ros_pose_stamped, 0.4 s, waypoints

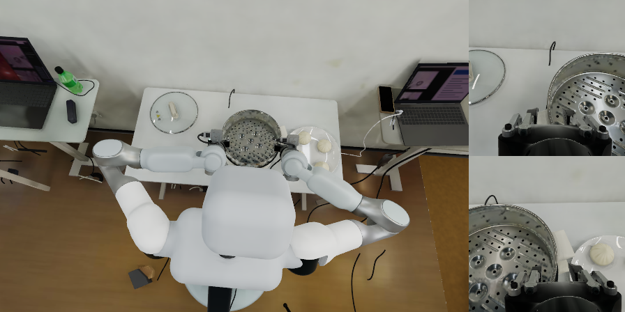R 478 -205 258, 64 1 -77, 1 -100 0, 42. L 477 80 261, 64 0 -76, 1 -100 0, 41. Camera -18 -8 1359, 35 2 -94, 8 -100 1
right_pose: {position: {x: 0.4776, y: -0.2052, z: 0.2578}, orientation: {x: -0.940, y: -0.004, z: -0.342, w: 0.004}}
right_gripper: {position: 0.0418}
left_pose: {position: {x: 0.4767, y: 0.0802, z: 0.2612}, orientation: {x: 0.939, y: 0.006, z: 0.343, w: 0.000}}
left_gripper: {position: 0.0409}

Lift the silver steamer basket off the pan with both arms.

right_pose: {position: {x: 0.5086, y: -0.2051, z: 0.2180}, orientation: {x: -0.940, y: -0.004, z: -0.342, w: 0.004}}
right_gripper: {position: 0.0407}
left_pose: {position: {x: 0.5070, y: 0.0810, z: 0.2207}, orientation: {x: 0.940, y: 0.006, z: 0.342, w: 0.000}}
left_gripper: {position: 0.0405}
